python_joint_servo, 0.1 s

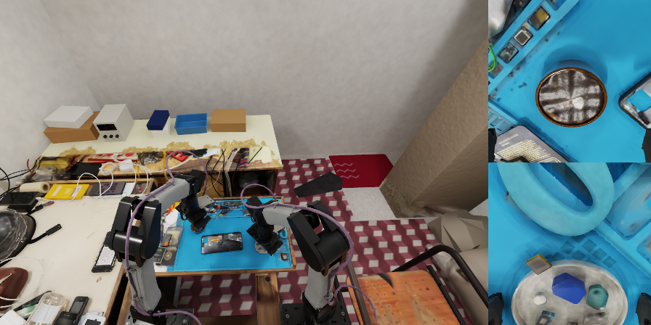R joints 29 103 54 -42 0 78, 250 -113 18, -1 -1 -100, -76 -65 1, 81. L joints -15 111 78 -58 -2 29, 335 164 72, -1 3 -100, -70 -72 -1, 89. Camera -123 -26 888, 69 -2 -72, -4 -100 -1
right.servo_j([0.504, 1.804, 0.949, -0.727, 0.000, 1.359])
right.gripper.move(0.081)
left.servo_j([-0.265, 1.932, 1.355, -1.020, -0.029, 0.502])
left.gripper.move(0.089)

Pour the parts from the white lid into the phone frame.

right.servo_j([0.506, 1.802, 0.946, -0.724, 0.000, 1.360])
right.gripper.move(0.076)
